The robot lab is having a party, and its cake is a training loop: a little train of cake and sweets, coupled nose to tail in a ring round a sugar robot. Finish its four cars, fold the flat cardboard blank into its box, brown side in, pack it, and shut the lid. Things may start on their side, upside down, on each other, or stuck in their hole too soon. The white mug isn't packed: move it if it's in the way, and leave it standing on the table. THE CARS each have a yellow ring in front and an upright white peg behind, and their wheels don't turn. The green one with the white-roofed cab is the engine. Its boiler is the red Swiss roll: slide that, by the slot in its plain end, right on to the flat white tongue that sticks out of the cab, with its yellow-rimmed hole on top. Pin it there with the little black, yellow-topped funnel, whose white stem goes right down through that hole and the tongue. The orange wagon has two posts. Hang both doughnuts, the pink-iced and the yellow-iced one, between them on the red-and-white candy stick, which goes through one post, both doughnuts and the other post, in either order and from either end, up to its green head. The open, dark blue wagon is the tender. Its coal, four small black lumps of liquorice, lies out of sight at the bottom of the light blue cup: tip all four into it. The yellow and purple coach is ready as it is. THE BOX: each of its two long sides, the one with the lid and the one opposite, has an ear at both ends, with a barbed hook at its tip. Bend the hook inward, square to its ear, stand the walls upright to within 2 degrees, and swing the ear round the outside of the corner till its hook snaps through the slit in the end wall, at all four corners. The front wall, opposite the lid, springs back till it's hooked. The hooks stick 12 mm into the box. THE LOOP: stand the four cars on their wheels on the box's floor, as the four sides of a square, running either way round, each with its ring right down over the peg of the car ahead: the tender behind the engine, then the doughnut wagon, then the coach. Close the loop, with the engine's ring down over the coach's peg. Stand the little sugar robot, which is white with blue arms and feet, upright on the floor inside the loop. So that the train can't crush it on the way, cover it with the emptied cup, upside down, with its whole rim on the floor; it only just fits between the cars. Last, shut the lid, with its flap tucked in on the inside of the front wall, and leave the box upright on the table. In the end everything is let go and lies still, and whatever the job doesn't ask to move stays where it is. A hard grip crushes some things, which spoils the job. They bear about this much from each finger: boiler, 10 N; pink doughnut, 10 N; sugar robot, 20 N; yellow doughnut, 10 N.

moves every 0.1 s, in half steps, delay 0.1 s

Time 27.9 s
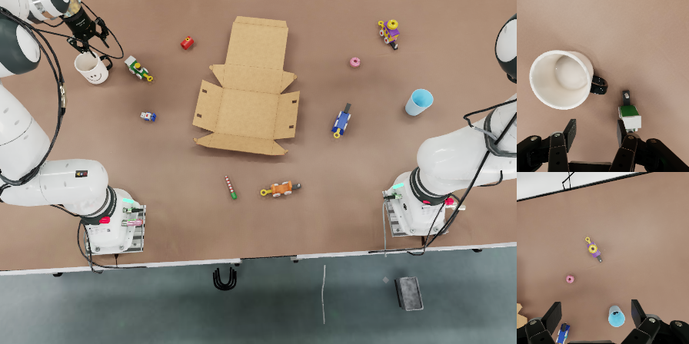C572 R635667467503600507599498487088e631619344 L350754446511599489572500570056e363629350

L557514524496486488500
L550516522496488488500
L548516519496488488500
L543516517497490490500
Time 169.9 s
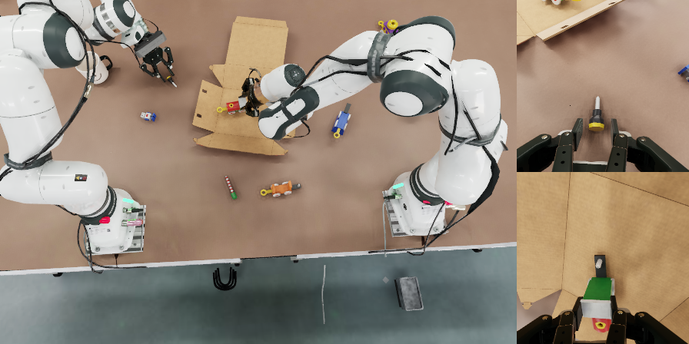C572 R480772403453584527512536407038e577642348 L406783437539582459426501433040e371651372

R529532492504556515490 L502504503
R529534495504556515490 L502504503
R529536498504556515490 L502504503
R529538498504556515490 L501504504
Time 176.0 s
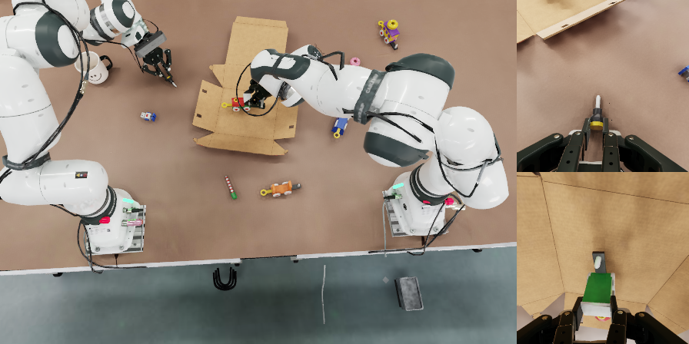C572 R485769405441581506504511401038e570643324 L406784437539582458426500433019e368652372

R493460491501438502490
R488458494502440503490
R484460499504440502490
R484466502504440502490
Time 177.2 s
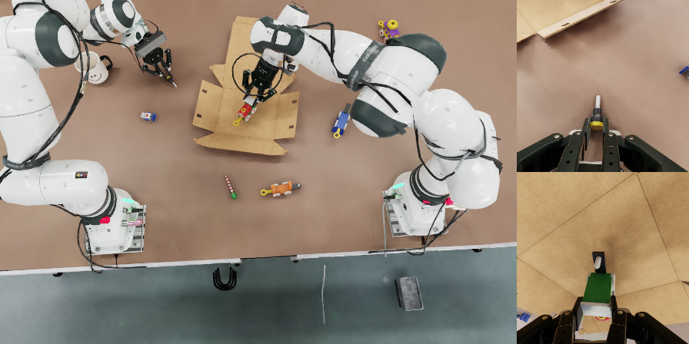C572 R487768401458581459578509438038e569650341 L406784437539582459426500433019e368652372

R483502518506438501490
R485502519507438502490
R484496522505456504490 Le490500500
R484490522505472504490 Le490500500
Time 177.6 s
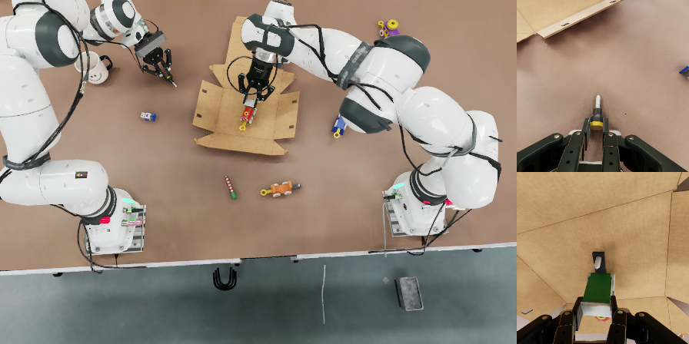C572 R487771400471581449592509462038e566657347 L406784437538582458426500433019e368652372

R486484521505484504490
R489478519505488504490
R489474516504490502490
R491474515504492502490
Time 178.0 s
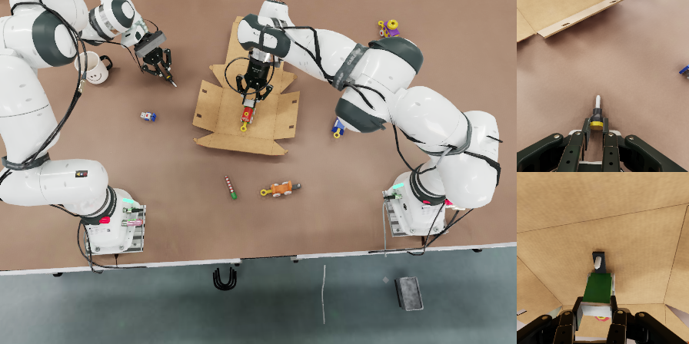C572 R487773401474581447594510468038e564661349 L406784437539582459426501432019e367652372

R491476515504494502490
R495482509
R500488503
R502492496
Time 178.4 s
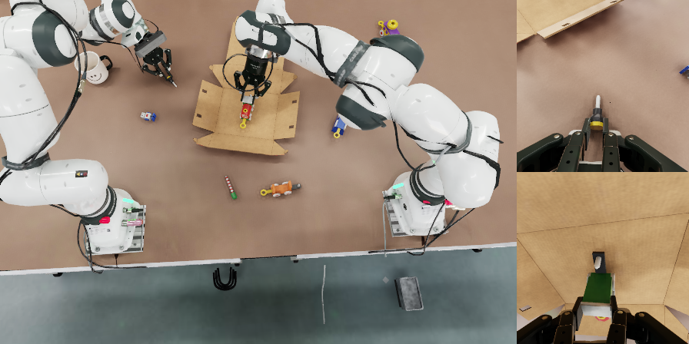C572 R485770403475582448595511472038e565661351 L406784437539582458426501433019e367652372

R502494493
R502494493
R502494493
R504496495
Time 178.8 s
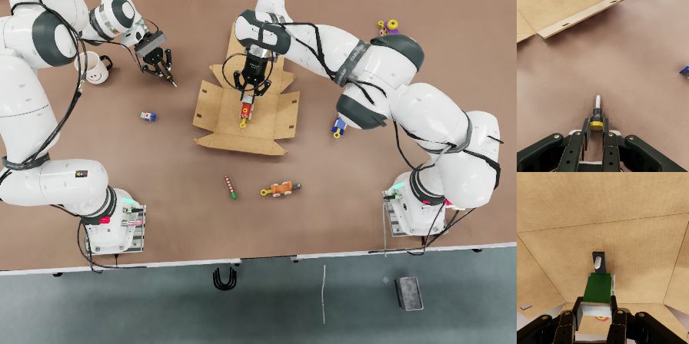C572 R485770403475582448595511472038e565661351 L406784437539582458426501433019e367652372

R505498496
R505500496
R505502496
hold
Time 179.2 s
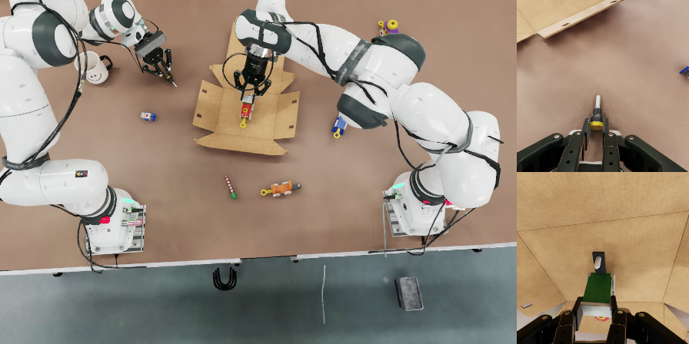C572 R486769403475582448595511472038e566661351 L406784437539582458426501432019e367652372

hold
hold
hold
hold
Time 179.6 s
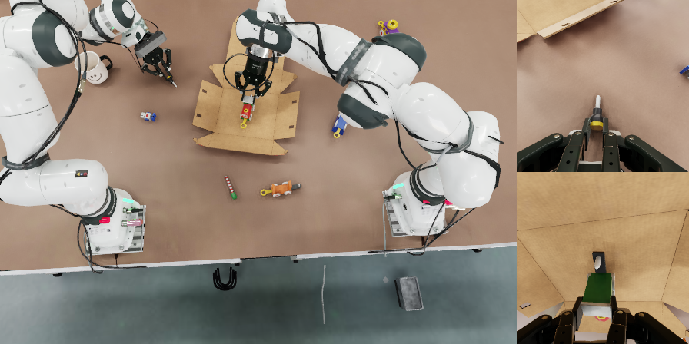C572 R486769402475581447595511472038e566660351 L406784437539582458426501432019e367652372

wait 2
R498502504
R498502504
R500508503
R500512503
R500516500
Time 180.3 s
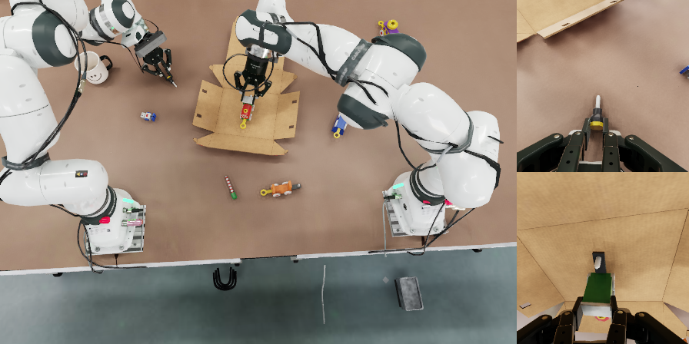C572 R486770402475582448595511472038e566660351 L406784437539582459426501432019e367652372

R499520498
R499524498500498500490
R499524498
R497522500
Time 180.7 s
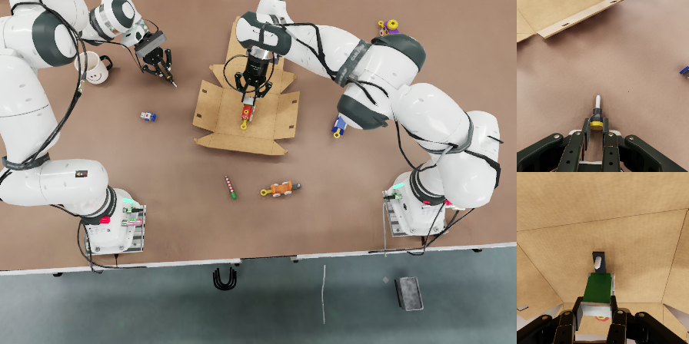C572 R486771402475582448595510471038e565660350 L406784437539582459426501432019e367652372

R497520502
R495518504
R494516505
R494514505
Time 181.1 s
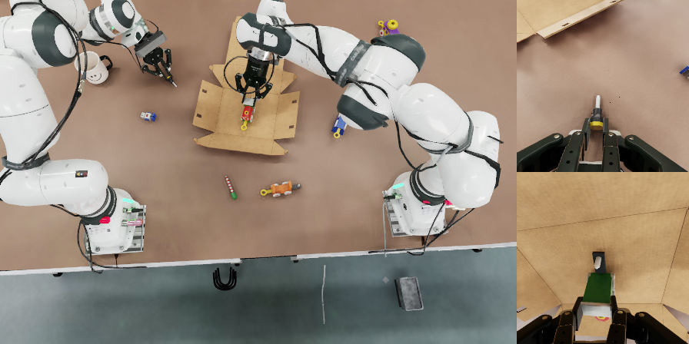C572 R487772401476582448595510471038e565660350 L406784437539582459426501432019e367652372

R494512505
R494506505
R492504506
R494504505
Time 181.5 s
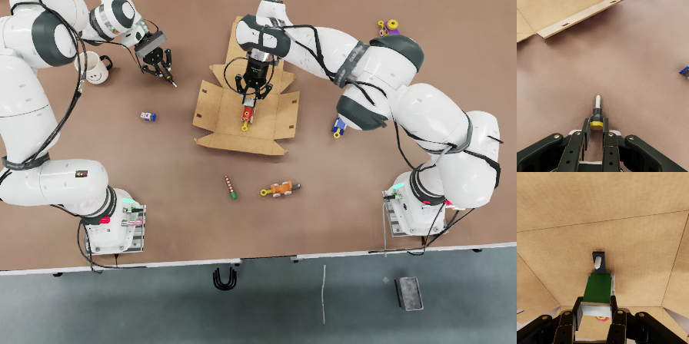C572 R487773401476582448596510472038e565661350 L406784437539582459426501432019e367652372

R495504504
R498504504
R500504503
R500504503
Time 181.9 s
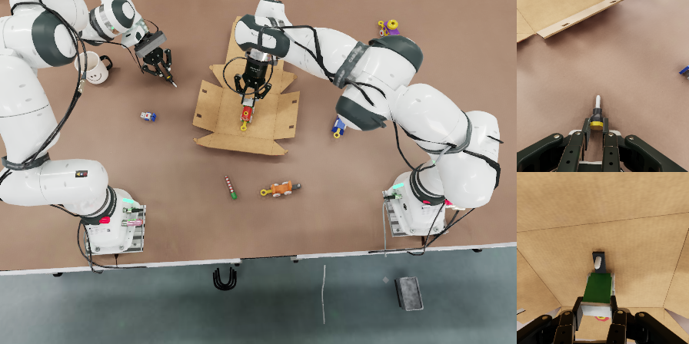C572 R486773402476582448596511473038e565662351 L406784437539582459426501432019e367652372

hold
hold
hold
hold
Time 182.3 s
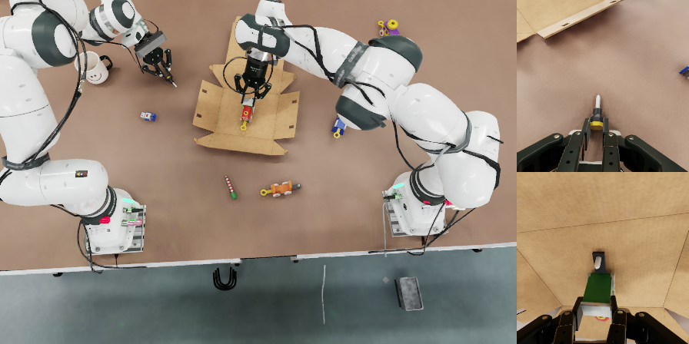C572 R486773402476582447596511472038e565662351 L406784437539582459426501432019e367652372

hold
hold
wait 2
R500504500500500500514 L500470500
R500504500500500500511 L502440499
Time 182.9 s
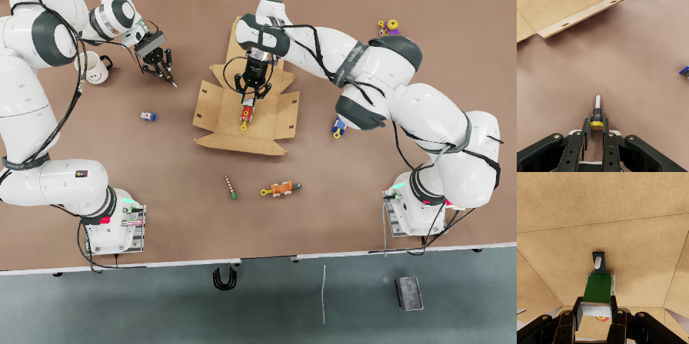C572 R486773402476581447595511472038e565662351 L406784437538582459426500433019e367651372

R500504500500500500511 L502420499
R501502502506498498507 L520408487510504503490
R499492498511498494500 L538406473518510504490
R498482497512498493500 L546418464522512506490
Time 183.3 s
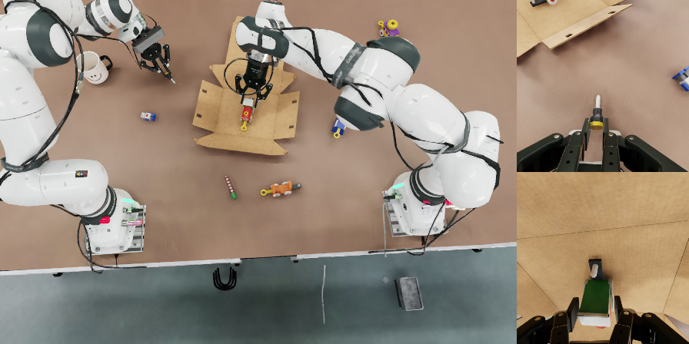C572 R486776403476582448596510472049e564663351 L406776437537584460425501433019e367647368

R502478493516498488500 L559432452529516508490
R508476494518498484500 L564442445533520510490
R515478493517500482500 L555456450529518508490
R518478494518500481500 L557458446532520508490
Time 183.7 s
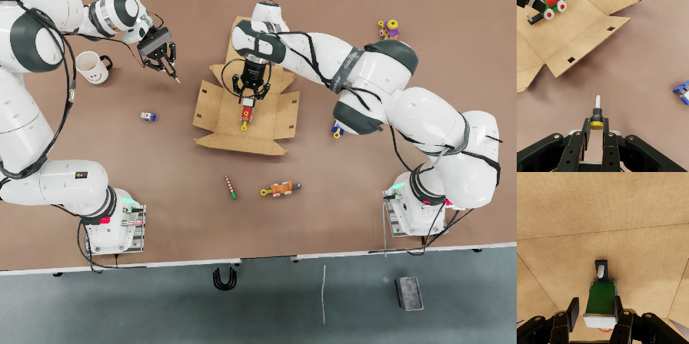C572 R485776403478585452596511474049e563663349 L414768432532589468421506438019e371636360

R522478493518500481500 L555460447535522509490
R525478493517502482500 L547464456531518507490
R527478492518502481500 L551462448532520505490
R528478494518502481500 L554462446533520507490
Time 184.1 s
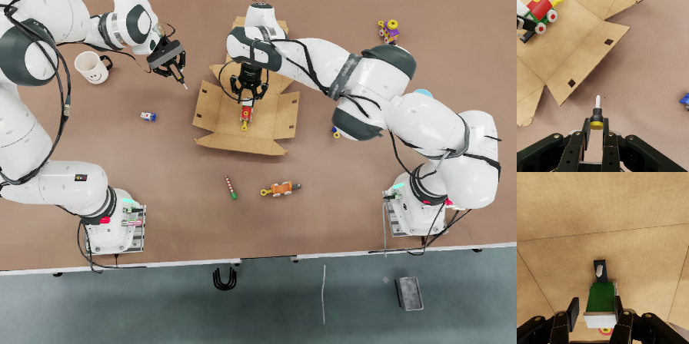C572 R484776403483590459597507476049e562663345 L423765424525594479416511447019e375628348

R528476491517502482500 L546466454531518507490
R527476489512502486500 L551464448532520508490
R528476491506502488500 L555462447535520509490
R528476491503504490500 L550464454531516507490
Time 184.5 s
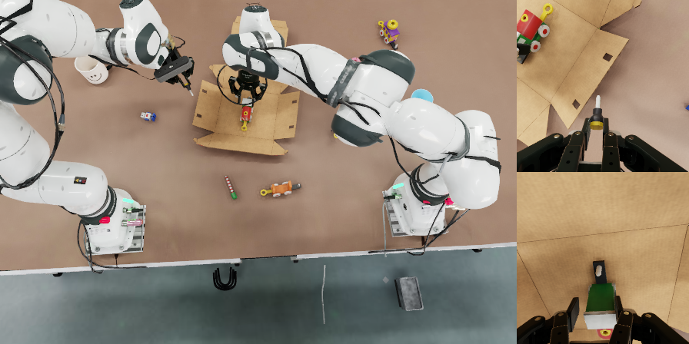C572 R484776404488593466597504477049e561663342 L430762416520598491410515459019e378623338

R528476494503504490500 L556464449532516505490
R528476494504504492500 L557464446533516507490
R521476488501502494500 L550466456529514505490
R516478485 L556466451531514507490
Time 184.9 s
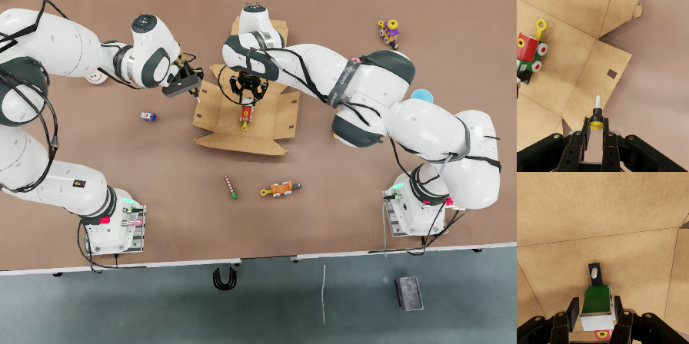C572 R486775404491594467597501476049e561662341 L439760407515599507405517472019e381619328

R510484487 L560466451533516507490
R507492492 L553468461529512505490
L563468457531514504490
R500504503 L567466459535516506490
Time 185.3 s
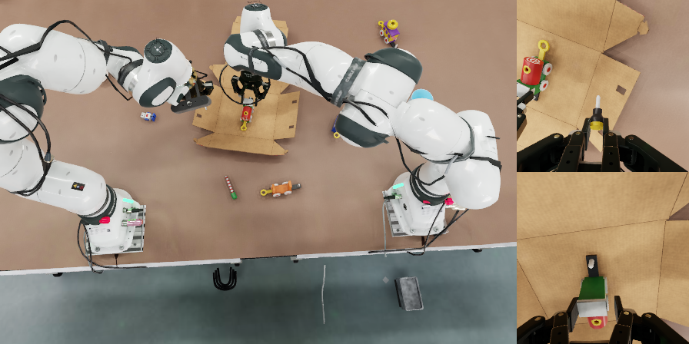C572 R488772402491594467597500475049e562659339 L447758398512597521403516484019e382617321

R498506504 L556468471530512502490
R496506505 L563468474531512504490
R495506504 L548470490524510502490
R495506504 L562468492531512504490
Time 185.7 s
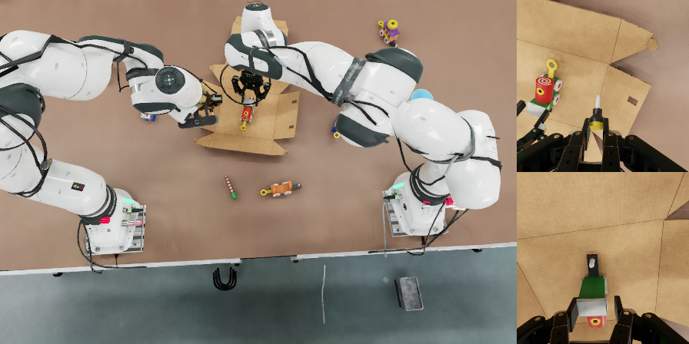C572 R488772402491594467597500475049e562658339 L454758390512594533401514495019e382617319

R495506504 L552466508525508503490
R495506504 L571466510534510504490
R497506502 L591466513539514505490
R498506504 L606472519543516507490
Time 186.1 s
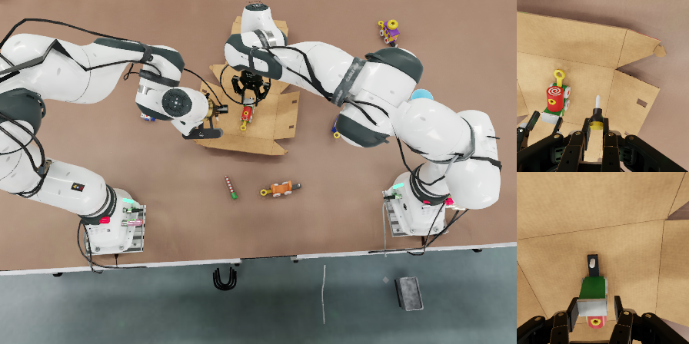C572 R488772402491594467597500475049e562658339 L459757386512589544401511505019e384617318

R498504504 L618478522541516504490
R498504504 L601486526527512502490
R495502504 L591496533521508501490
R495500504 L580502542518506501490
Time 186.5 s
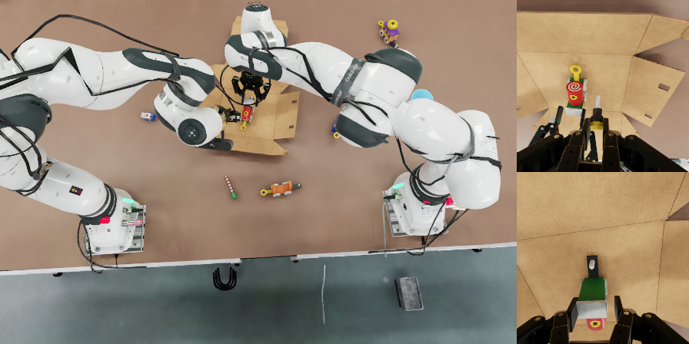C572 R488773402491594467597500475049e562659339 L470754385513579559402504517019e387618319

R495498504 L576502542517506499490
R497498502 L570502534513504497490
L563502532510502497490
L556502533510500497490
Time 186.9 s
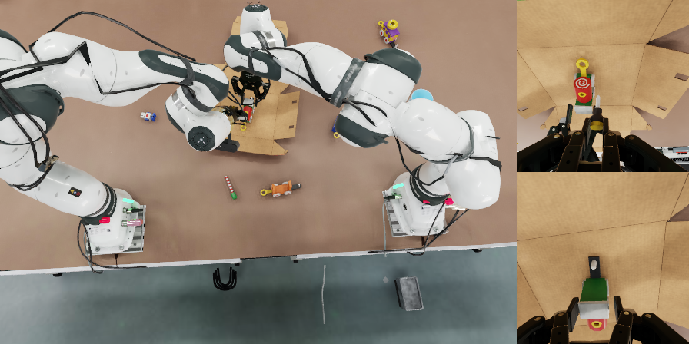C572 R487773403491594467597500475049e562659339 L475756388515575564402500522019e391620325

L553500532509498495490
L549500530509498495490
L549500530509498495490
L549500530508498497490
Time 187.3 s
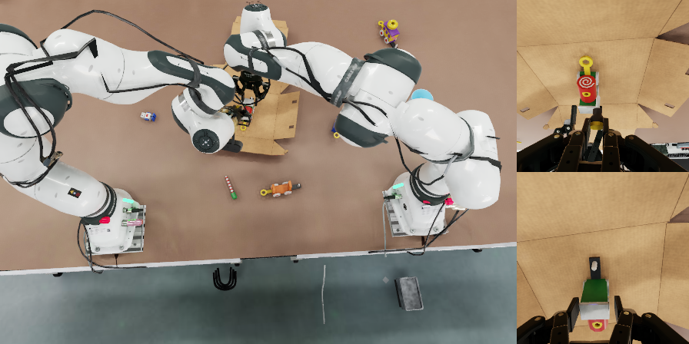C572 R487773403491594468597500475049e562659340 L478757390515573566403499524019e393622329

L548500529508498497490
L544498527506498495490
L537496525506498495490
L533494523505496496490
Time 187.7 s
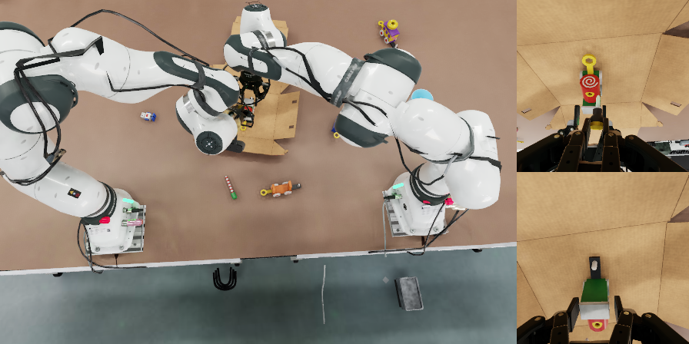C572 R487773403491594467597500475049e562659340 L480758390516572567403498525019e394623331

L531490524505496496490
L531488524504496495490
L531488524504496495490
L528492519502496496490
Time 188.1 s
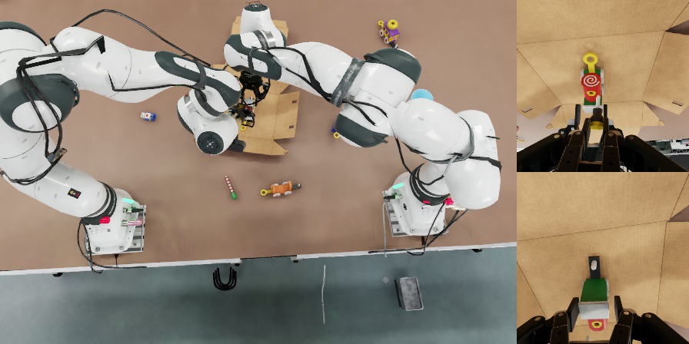C572 R487773403491594467597500475049e562659340 L481758391516571568403498525019e395624332

L517498512
L509504505
L500504500
L496502498
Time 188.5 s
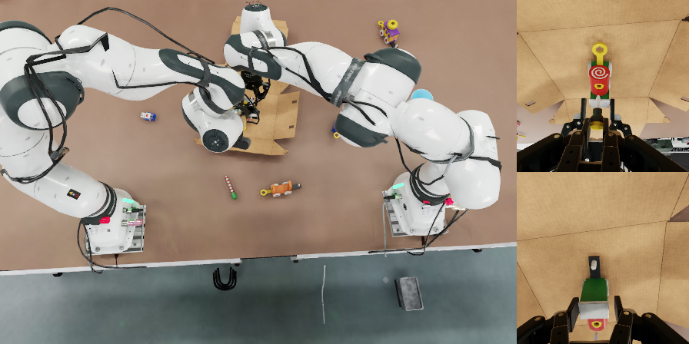C572 R488773403491594467597500476049e562659340 L485757394517571569403499524019e396625333

L494498499
L496494498
L496494498
L496494498
L496494498
L496494498
L496494498
L496494498
R500500500500500500460 L496494498
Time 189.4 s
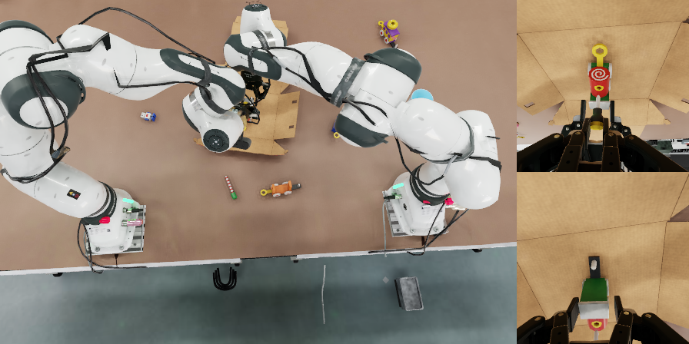C572 R488773403491594467597500476049e562659340 L485758394516571569403500524019e396625334

R500500500500500500460 L496494498
R500500500500500500460 L496496498
R500500500500500500462 L496498498
R500500500500500500462 L496500495
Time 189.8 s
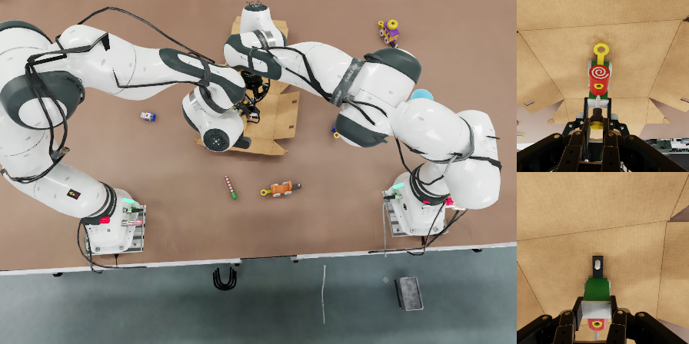C572 R487773403491594467597500476038e562659340 L485757394516571569403500523019e396625334

R500500500500500500462 L496502495
L498502497
hold
hold
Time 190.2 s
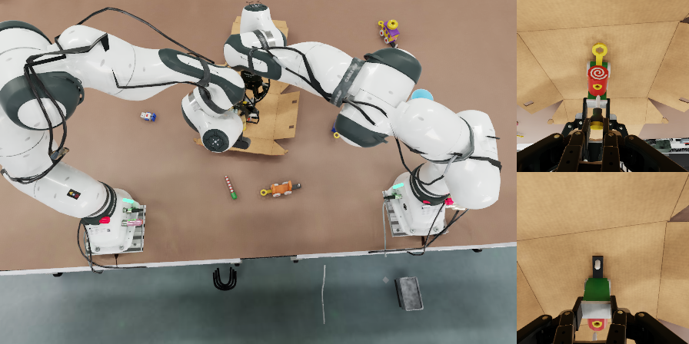C572 R487773403491594467597500476038e562659340 L484758394516571569403499523019e396625333

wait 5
L500506500
L503512500
L503516500
L503522500
L504520502
L507520502
L507518502
L508518504
L508518504
L508518504
L508516504
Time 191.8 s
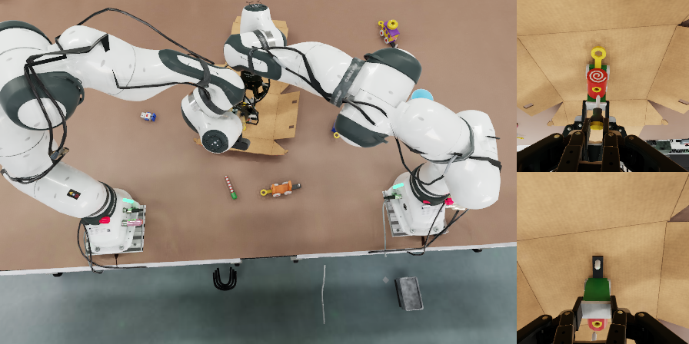C572 R487773403491594467597500476038e562659340 L484759393516571568403499524019e396625333

L509512505
L511506507
L511502507
L506498505
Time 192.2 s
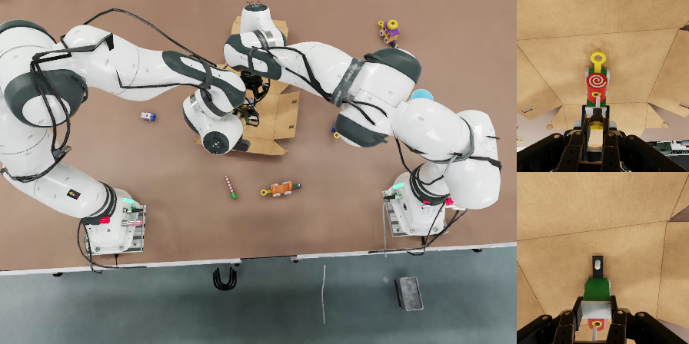C572 R487773403491594467597500476038e562659340 L484761393516571568403499524019e397626335

L502496503
hold
hold
hold
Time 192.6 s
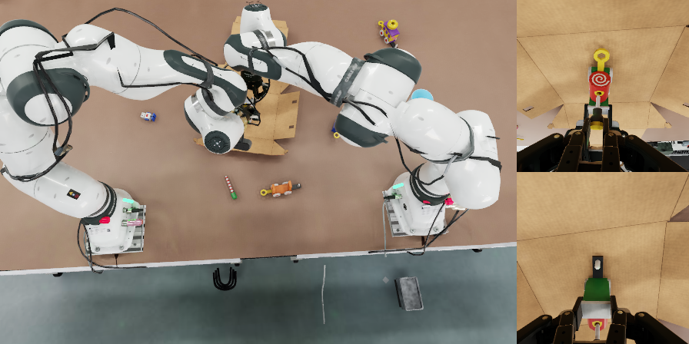C572 R487773403491594467597500476038e562659340 L485761393516571569403499524019e397627336

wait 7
L496498495
L495496494
L495496494
L495496494
L494496495
L492496496
L492496496
L493496498
L496496498
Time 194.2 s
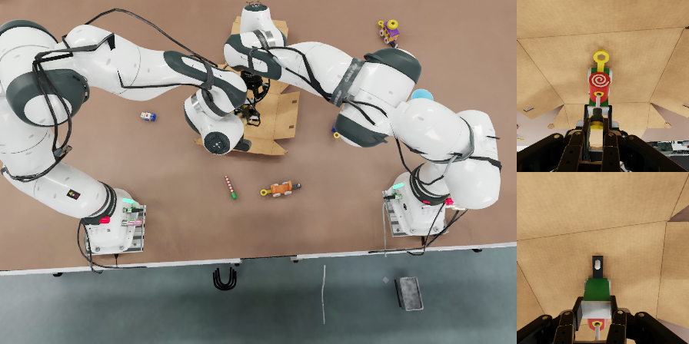C572 R487773403491594467597500476038e562659340 L485761393516571569403499524019e397626335

hold
hold
hold
hold
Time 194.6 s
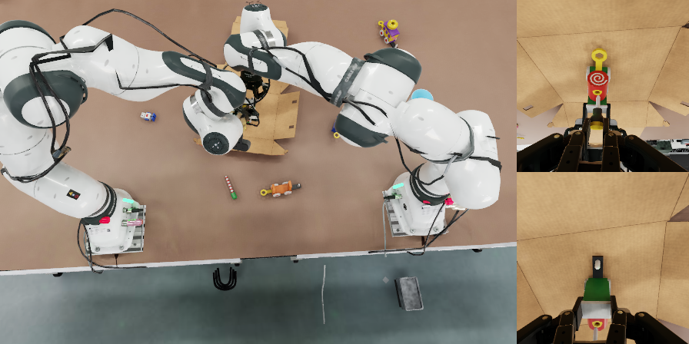C572 R487773403491594467597500476038e562659340 L484760393516570569403499524019e397626334

L502504499
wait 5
L500506500
L500510500
L500514500
L501516502
L503518500
L504520502
L505518504
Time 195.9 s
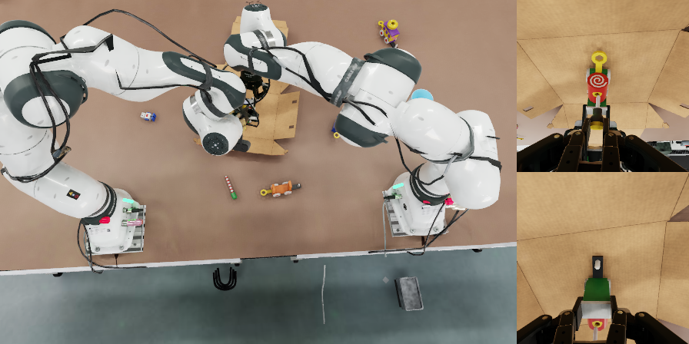C572 R487773403491594467597500476038e562659340 L484761392516571569403500523019e397626335

L504516505
L505514506
L505514506
L505514506
L505514506
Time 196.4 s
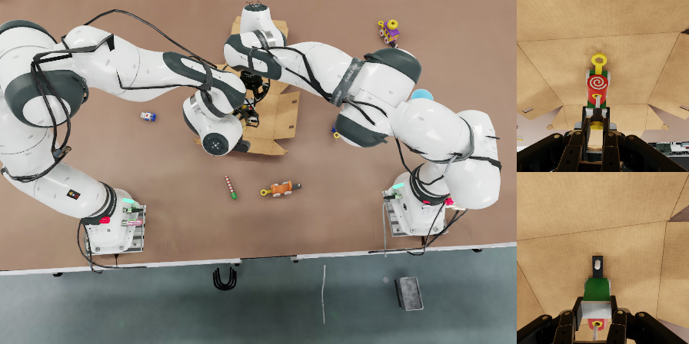C572 R487773403491594467597500476038e562659340 L484761392516571568403500523019e397626335

L505514506
L504514505
L505510504
L505504504
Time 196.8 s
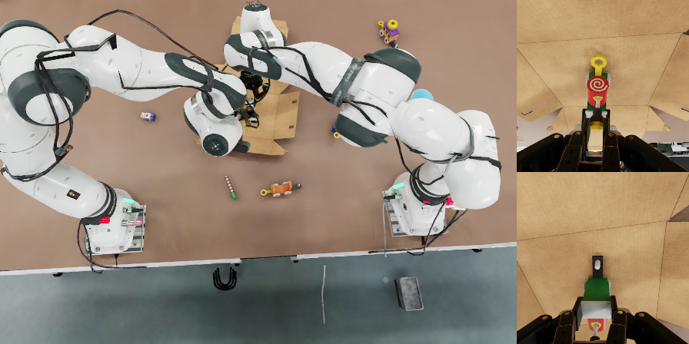C572 R487773403491594467597500476038e562659340 L484763392516571568403500524019e398627336

L504496505
L504490505
L502488503
L503488500
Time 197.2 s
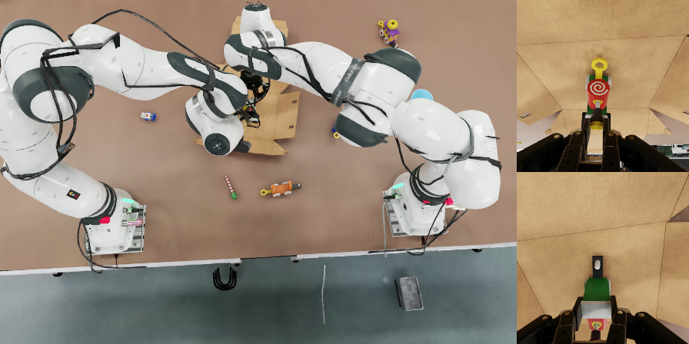C572 R488773403491594467597500476038e562659340 L484764393516571568403500523019e399628338

L500490500
L499492498
L499492498
L499492498
L497492500
L497492500
L497494500
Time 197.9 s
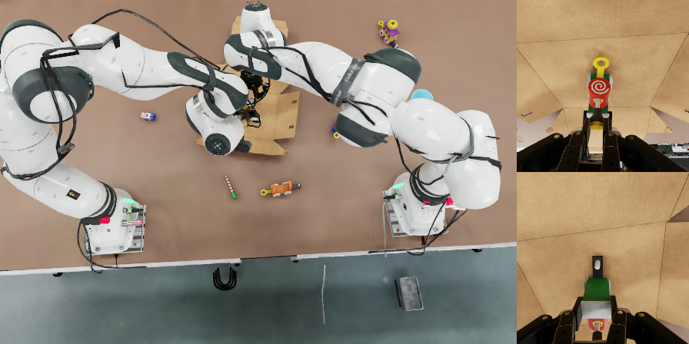C572 R488773403491594467597500476038e562659340 L485763393516571568403500523019e399628337

L496496498
L496498498
L496498498
L496500498
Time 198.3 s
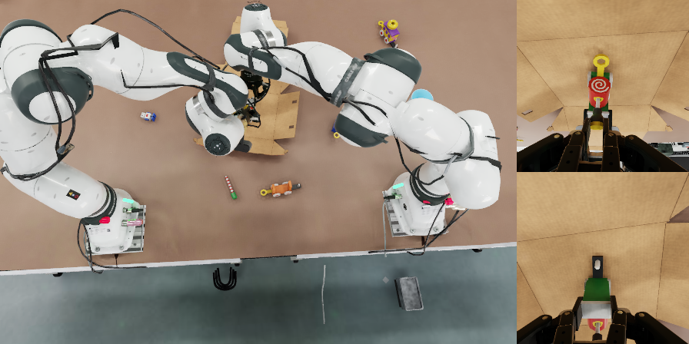C572 R488773403491594467597500476038e562659340 L485763393516571569403500524019e398628337

L496502498
L496504498
L496504498
L499504498
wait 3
L499510498
L499516498
L500520500
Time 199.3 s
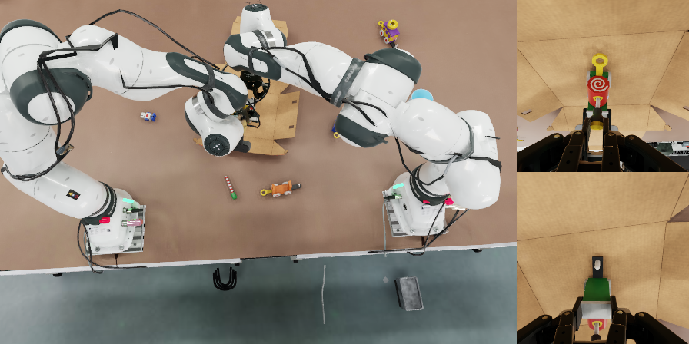C572 R487773403492594467597500476038e562659340 L484763393516571569403499524019e398627336

L502524499
L503530500
L503536500
L503534500
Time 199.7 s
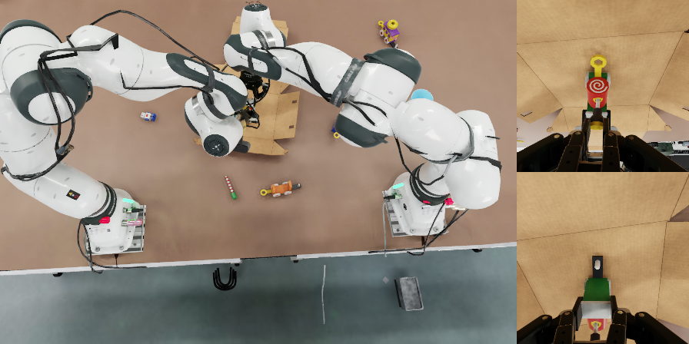C572 R487773403492594467597500476038e562659340 L484763393516570569403499524019e398627337

L503532500
L504526502
L504524502
L504524505
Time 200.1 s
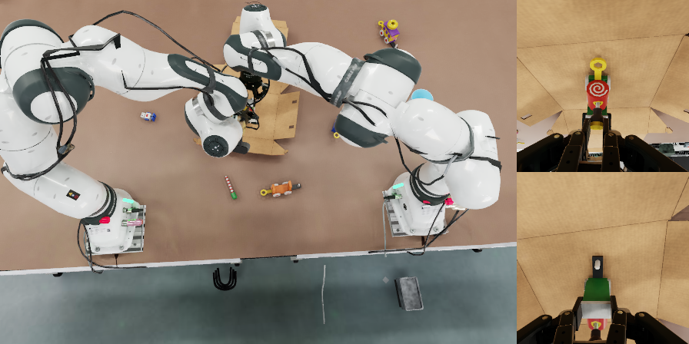C572 R487773402492594467597500476038e562659340 L484764392517571569403499525019e399628337

L504524505
L505522504
L504518505
L504510505
